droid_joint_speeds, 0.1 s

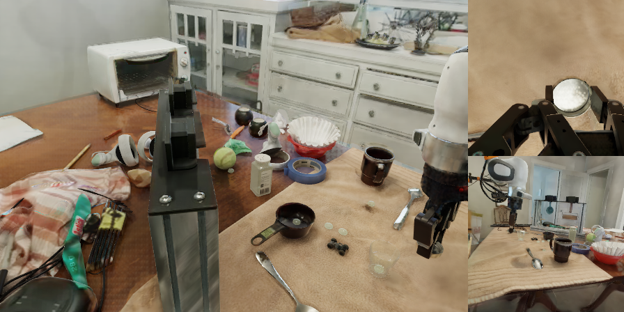R joints -9 -14 4 -167 2 147 10, 307 -30 75, -11 3 -99, 31 95 -1, 44. Camera 390 516 500, 45 -73 -51, -84 -54 2

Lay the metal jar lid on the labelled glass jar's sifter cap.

[0.00, 0.00, 0.00, 0.00, 0.00, 0.00, 0.00, 0.96]
